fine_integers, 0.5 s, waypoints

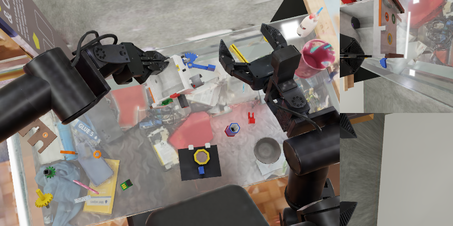R 481 -227 193, 94 14 -30, 15 -99 0, 103. L 464 -29 137, 14 -65 -75, 99 12 8, 4. Camera 167 23 961, 20 -5 -98, -24 -97 0
48082,-22698,19318,-24532,-1802,-18087,10300,46415,-2869,13735,16818,18457,-5485,411

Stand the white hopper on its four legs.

48082,-22698,19318,-24532,-1802,-18087,10300,48475,-1106,12405,20051,19306,-3835,0
